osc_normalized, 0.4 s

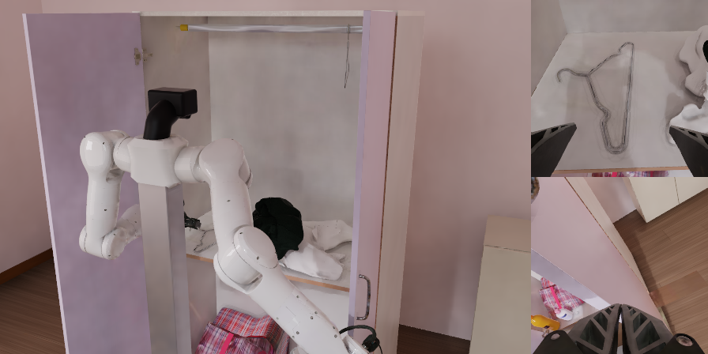R 21 -567 90, 82 10 -57, -20 -87 -45, 0. L 504 286 142, 85 -1 -53, -1 -100 -1, 77. Camera -1102 -877 944, 85 44 -29, 46 -89 0

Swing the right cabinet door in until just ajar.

[0.074, -0.006, 0.002, 0.017, -0.019, 0.013, 1.00, -0.003, -0.004, 0.003, -0.002, -0.004, 0.004, -0.99]
